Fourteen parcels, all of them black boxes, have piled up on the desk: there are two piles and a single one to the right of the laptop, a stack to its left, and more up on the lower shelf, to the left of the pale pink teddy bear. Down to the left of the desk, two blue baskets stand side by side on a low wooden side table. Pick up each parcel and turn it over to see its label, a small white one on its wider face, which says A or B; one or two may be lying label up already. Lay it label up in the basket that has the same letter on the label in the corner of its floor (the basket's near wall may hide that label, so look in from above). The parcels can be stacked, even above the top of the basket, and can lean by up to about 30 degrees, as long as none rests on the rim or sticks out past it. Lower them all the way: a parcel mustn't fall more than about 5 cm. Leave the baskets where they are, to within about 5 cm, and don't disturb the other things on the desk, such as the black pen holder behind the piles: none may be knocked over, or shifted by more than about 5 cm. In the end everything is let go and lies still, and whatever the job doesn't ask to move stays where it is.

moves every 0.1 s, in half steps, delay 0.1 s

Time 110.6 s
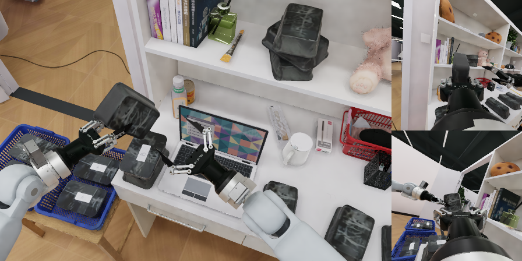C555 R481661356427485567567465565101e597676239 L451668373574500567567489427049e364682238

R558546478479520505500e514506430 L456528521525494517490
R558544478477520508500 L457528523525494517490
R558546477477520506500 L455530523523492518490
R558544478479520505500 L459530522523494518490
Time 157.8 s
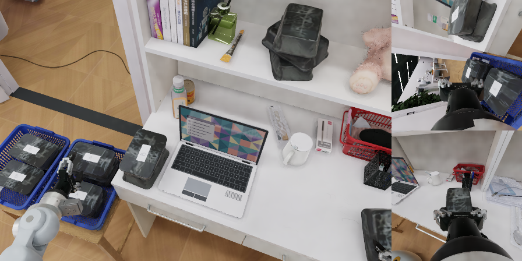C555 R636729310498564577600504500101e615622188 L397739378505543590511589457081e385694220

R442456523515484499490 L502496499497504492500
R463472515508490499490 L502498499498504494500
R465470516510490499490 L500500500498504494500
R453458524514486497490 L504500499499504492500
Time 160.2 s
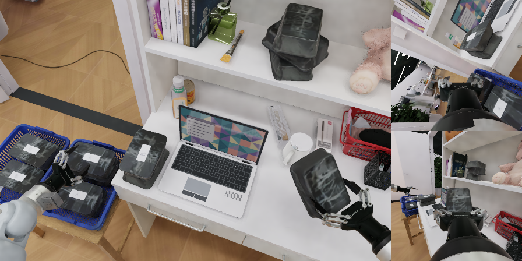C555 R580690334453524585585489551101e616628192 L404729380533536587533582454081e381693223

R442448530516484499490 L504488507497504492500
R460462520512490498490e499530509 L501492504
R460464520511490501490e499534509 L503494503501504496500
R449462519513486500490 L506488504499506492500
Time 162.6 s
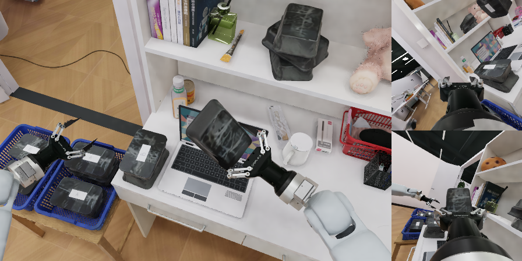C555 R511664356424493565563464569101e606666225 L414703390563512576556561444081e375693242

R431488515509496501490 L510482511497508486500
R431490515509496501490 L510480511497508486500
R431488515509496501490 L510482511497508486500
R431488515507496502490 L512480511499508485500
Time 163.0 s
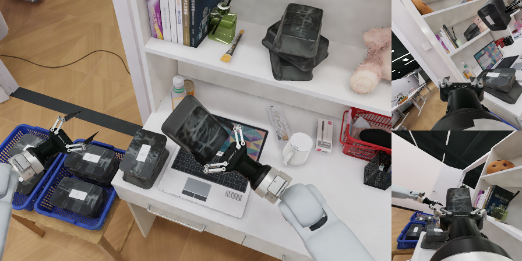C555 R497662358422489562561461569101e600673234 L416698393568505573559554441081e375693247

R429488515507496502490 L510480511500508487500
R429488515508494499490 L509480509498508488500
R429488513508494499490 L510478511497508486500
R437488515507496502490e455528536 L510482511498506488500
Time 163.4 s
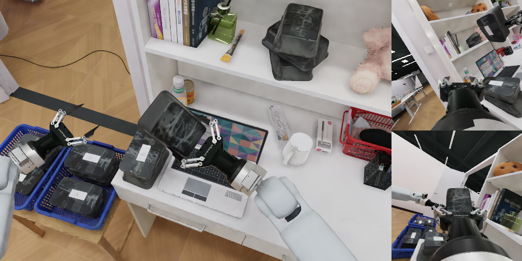C555 R482660361420485559559458569100e593678242 L419691395572497569562548437081e376693253

R447492511507496502490e457528529 L509488508499506490500
R460494511 L508490506497506492500
R479494507 L503500503
R480496504 L503500503499502496500
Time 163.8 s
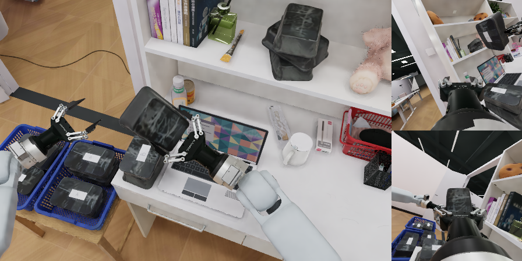C555 R472659363419483557558456569100e586683248 L420687397574492567563543435081e377693257

R481494506504500499490 L505498503
R478492503504498501490 L507498502499504496500
R482494504 L506498500499504496500
R485494505504498501490 L503500501499502496500
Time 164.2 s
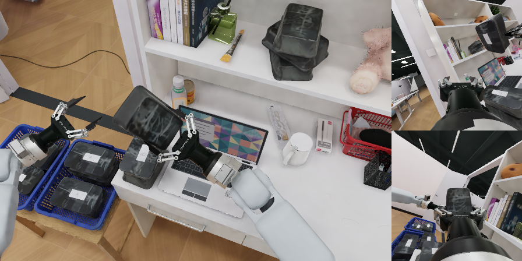C555 R468659364419482556558456569100e583683250 L421686398575490566563542435081e378693258

R487494504 L504500501
R489494504 L504502501497502499500
R486494503 L506502500497504497500
R489494504 L504502499
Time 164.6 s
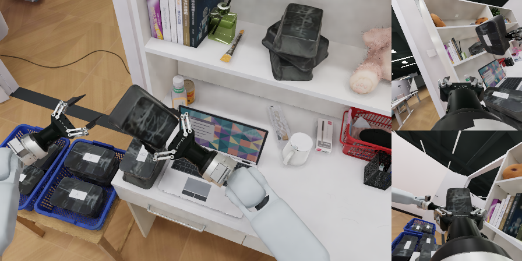C555 R465659365419481555557455569100e581684252 L421684398575488565564540434081e378693259

R494494502 L502506499
R501496502 L502506499
R500496500 L502506499
R500496500 L501506497
R500496500 L501506497
R500496500 L500504500
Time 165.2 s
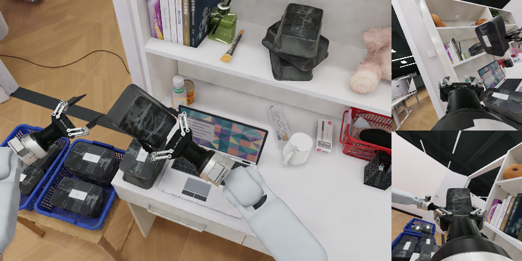C555 R464659365419481555557455569100e581684253 L422684398575488564563539433081e378693260

hold
hold
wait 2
L503498495
L506496492497500499500
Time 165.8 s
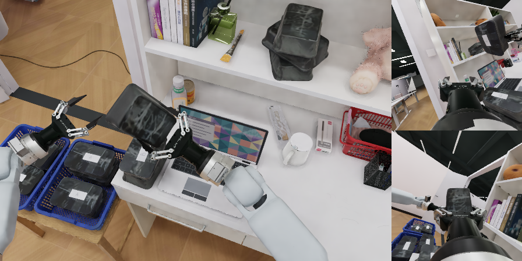C555 R464658365419481555557455569100e581684253 L422685398576488564563539433081e378693259

L520482472489500493500
L533470453481500487500
L537468452486502490500
L537466452486502490500
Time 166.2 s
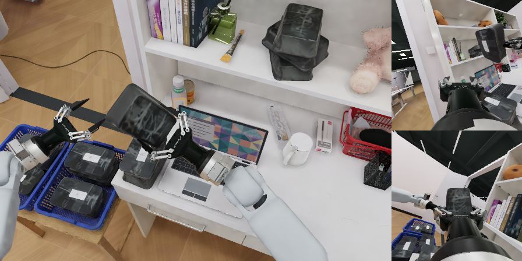C555 R464658365419481555557455569100e581684253 L426682392575491565565528429081e377694253

L536464450482500489500
L540464444482502489500
L540460444483502487500
L539464445481502487500
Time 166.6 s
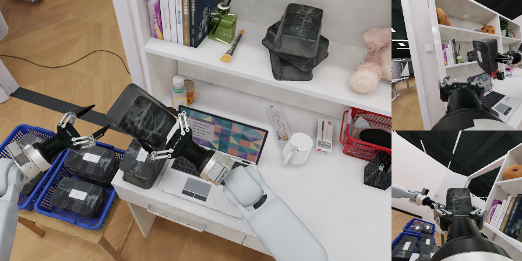C555 R464658365419481555557455569100e581684253 L433676382575494566566512426081e377694243

L539464445482502489500
L539462445482500489500
L540464444481500487500
L539462445484502489500
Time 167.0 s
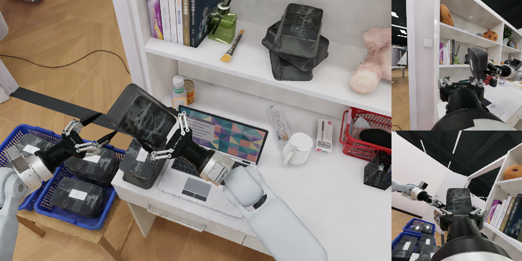C555 R464658365419481555557455569100e581684253 L442669369575498566565491425081e379694233

L539462445484502489500e498492463
L539464445481500487500e492486463
L539468445480502490500
L551470470485502492500
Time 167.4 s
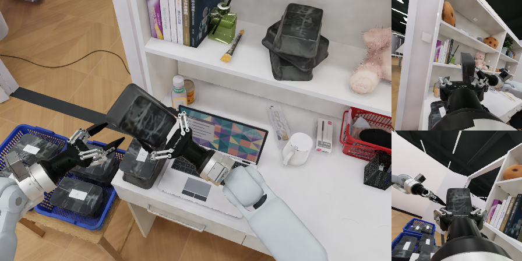C555 R464658365419481555557455569100e581684253 L449664360576501565563476426081e379693228

L563476498489500493500e489498523
L545484502496502495500e468482517
L534496512
L535502530
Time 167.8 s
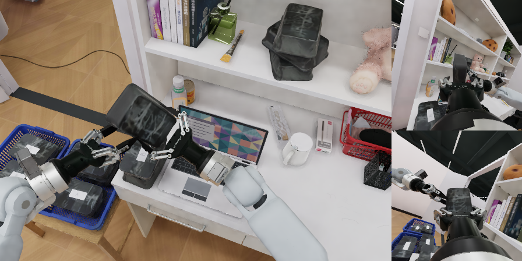C555 R464658365419481555557455569100e581684253 L459660359577502564561469428081e376692230

L529500524e468482536
L513502513e451466518
L502506506499498503460
L501504502498498501460
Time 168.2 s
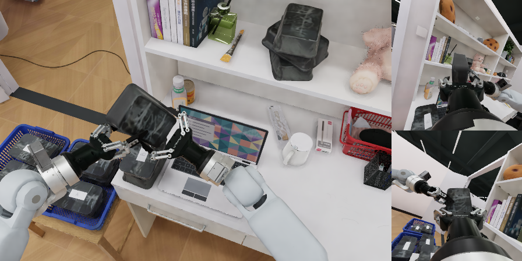C555 R464658365419481555557455569100e581684253 L464660363576502564562469428075e372690236

L500500500500500500460
L500500500500500500460
L500500500500500500460
L500500500500500500460
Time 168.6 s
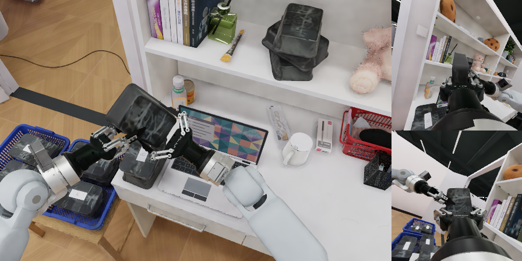C555 R464658365419481555557455568100e581684253 L464660363576502565562468428049e371689236

L500500500500500500460
R502500499502500499514 L499500503
R502498499 L497502503
R511494488 L489506512e463470508
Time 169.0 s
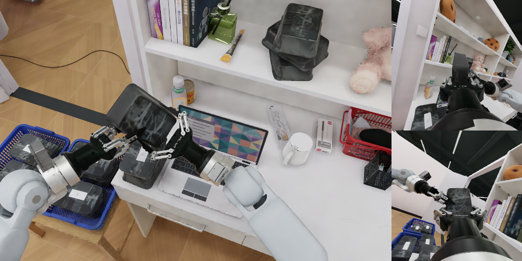C555 R464658365419481555557454568101e581684253 L464660363576502564562468428049e371689236

R518492479 L482508521e454460513
R535478473496502499500 L469524527506498506490
R545466470492502501500 L461532530514496510490
R550456466494504502500 L458534531514496510490
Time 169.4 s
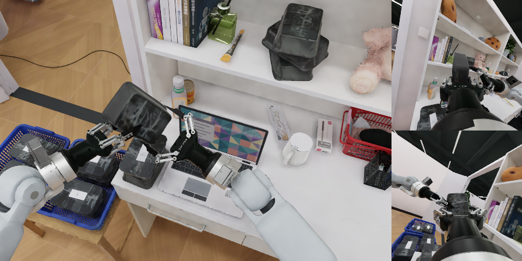C555 R469654361419482556557455569101e585682249 L459663367576502565563473427049e365684238

R532472477 L472524522506498506490e485486505
R531468485494502500500 L473524515509498509490e485486501
R541458490489504499500 L470524512520498515490
R547444490492506501500e525484481 L466532513520496515490
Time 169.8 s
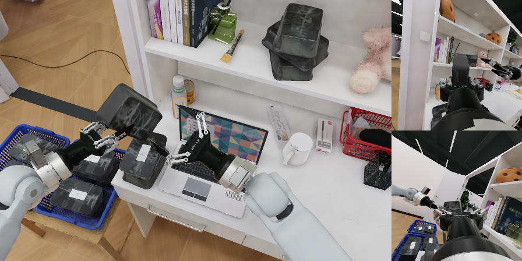C555 R477647357420484558559460570101e591679244 L453668371575501566566485426049e362681238

R544442487492506501500e520486483 L467532515518496515490
R544444487490506501500 L468532513518496515490
R545444489490506501500 L466530513520496515490
R545440489490506501500 L468532513520496515490
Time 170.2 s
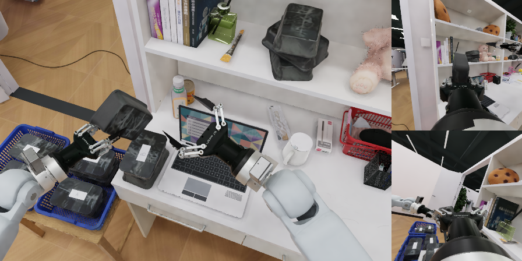C555 R486636355423488563562466570101e596675241 L446674374573500569569504427049e362680236

R546440491491506499500 L466534513518496515490
R546440491491506499500 L468532513518496515490
R547440490492506501500 L466532513520496515490
R547442490492506501500 L466532513520496515490
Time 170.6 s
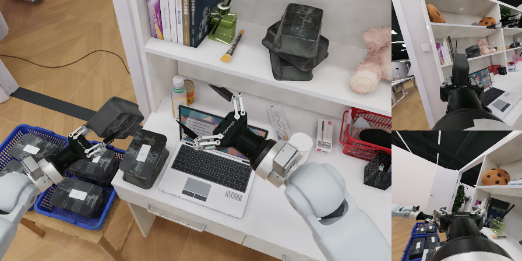C555 R495624352425493566565473571101e601669240 L440681376571498570569523431049e362680235

R548444492490506501500 L465534514518494515490
R549442496490508501500 L463532515520494516490
R552444499491510499500 L463534515521496518490
R544454500494510500500e530446490 L468530513517496513490
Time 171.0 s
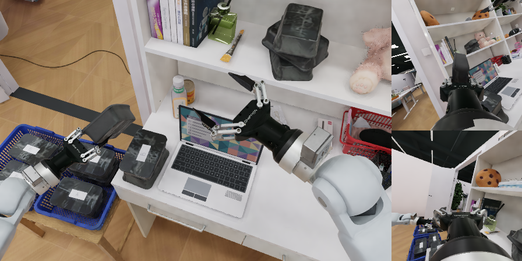C555 R504613351429498570569479570101e605663239 L433688379570497572566542438049e362681235

R546468512494516502500e531446485 L465536508514492516490
R553484525491520499500 L458546501513490525490
R551496533491522499500 L456550489507488527490
R553500544494526502500 L456550483501484529490
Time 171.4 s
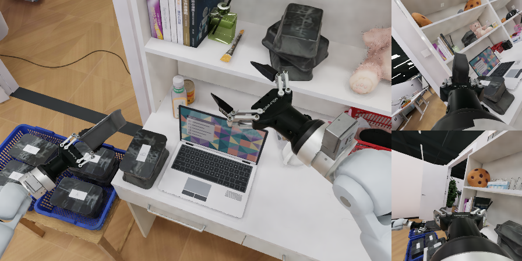C555 R514607354438502578577484562101e609655238 L425697380566501575561559447049e363681233

R551506546492528503500e511470501 L462550475499484530490
R548508543492526503500e513462502 L466544473499486530490
R553508544494528500500 L464546474497484530490
R549510547492528503500 L464544474497484530490
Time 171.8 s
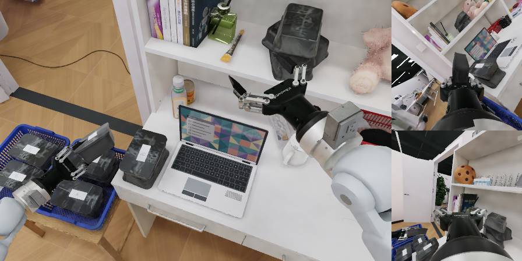C555 R525608364455505589588487545101e611651239 L417709375554516582551572452049e363679224

R544508544492526503500e499478523 L466544473499486530490
R546508544492526503500e503468522 L465544476499484530490
R553506545494526500500 L464548474497484530490
R549508547492526503500 L470548472497486530490
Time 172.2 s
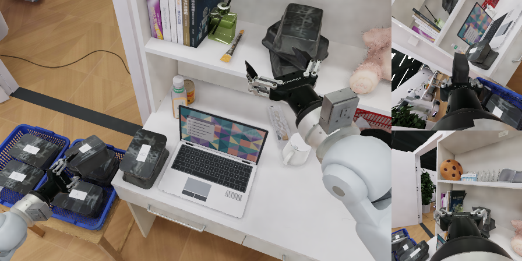C555 R536609373474509596596491527101e610648244 L408720370538529588538582457049e365676216

R547510546492526503500 L468548473497484530490
R542510545492526503500e494466534 L470550472497484528490
R542514549491526503500e496456537 L470550472497486528490
R542512551490526501500 L466552473497486530490
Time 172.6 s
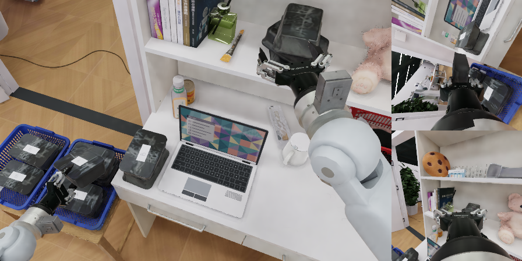C555 R546611382493515599599494508101e607645252 L400731364520538590522588458049e366675211

R534516556489524504500 L466552473497484530490
R528520558487522506500e474468555 L466554473497484530490
R526520559485522507500e474456555 L466554473497484530490
R532516557487524504500 L466552475497484528490
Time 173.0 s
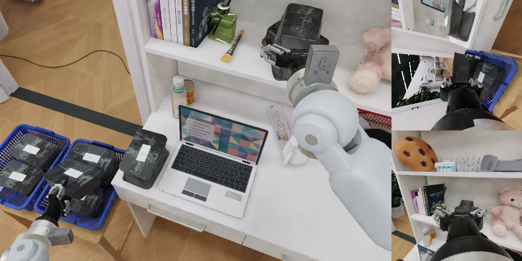C555 R553615393509523597600497491101e603639263 L391742359499542591505591458049e369677209

R516510537492514503500 L482534485497492516490
R513514532492512503500e489462523 L487530492497494511490e532526494
R520514534492514503500e489450523 L481530494499492517490e542534492
R520508534492514501500 L482536491498490513490
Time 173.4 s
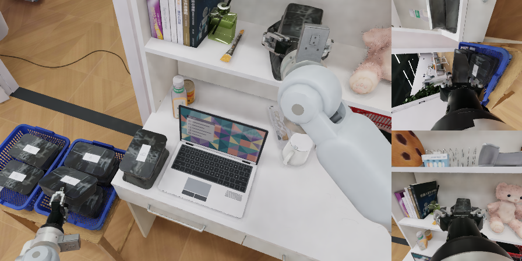C555 R556617401520530593598499480101e599633270 L387750356487542590494590457049e373680208

R515508525494510502500 L488524496499492509490
R509506520496508501500e493464511 L493520498498496507490
R512510517496508501500e497454505 L496520499498496507490e542526492
R514502516496506499500 L496518501500496506490e549530490
